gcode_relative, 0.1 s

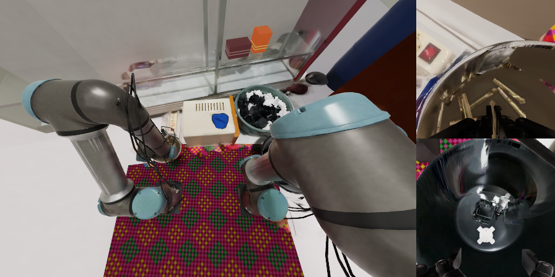R 227 -571 94, -1 0 -100, 100 -8 -1, 87. L 372 349 -154, 11 -13 -99, -80 -60 -1, 7. Camera 67 9 747, 38 1 -93, 2 -100 -1

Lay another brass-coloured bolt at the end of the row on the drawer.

T1 G91 G1 X0.0 Y0.0 Z0.0 A0.0 B0.0 C0.0 S87.5
T2 G91 G1 X2.3 Y-9.0 Z18.9 A0.0 B0.3 C4.2 S0.4
